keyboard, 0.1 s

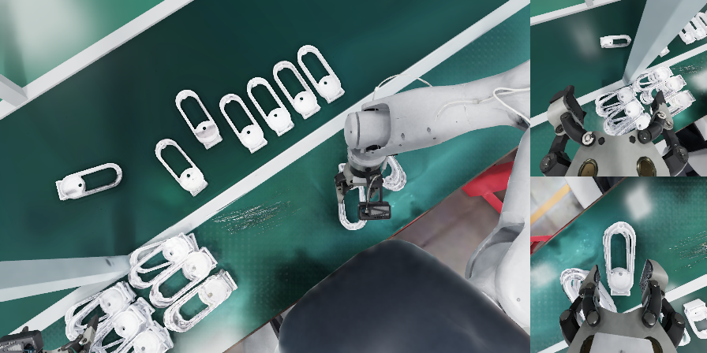R 219 1114 131, 2 90 -44, -100 0 -4, 73. L -402 953 -143, -14 59 79, 98 -3 20, 121. Camera 1196, 0 99 16, 100 0 0

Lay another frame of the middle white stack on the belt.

R> f1
